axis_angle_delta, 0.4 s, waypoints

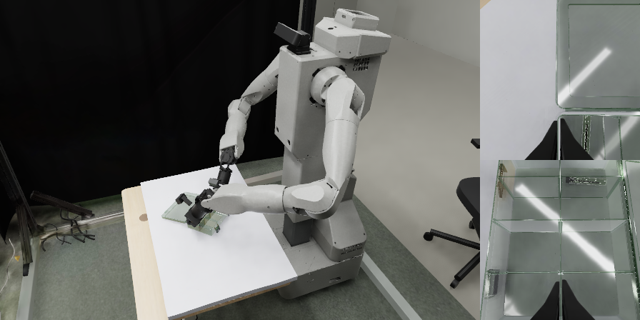R 478 57 48, 44 43 -79, 68 -73 -2, 3. L 628 133 39, 37 -39 -84, -73 -69 0, 3. Camera 811 1260 1131, -29 -77 -56, -94 35 0

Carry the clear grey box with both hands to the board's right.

right position: 0.2 -0.4 0.3; rotation: 0.18 -0.20 -0.96 1.9; gripper: 0.0
left position: 0.3 -0.7 0.5; rotation: 0.15 -0.59 -0.79 1.1; gripper: 0.0
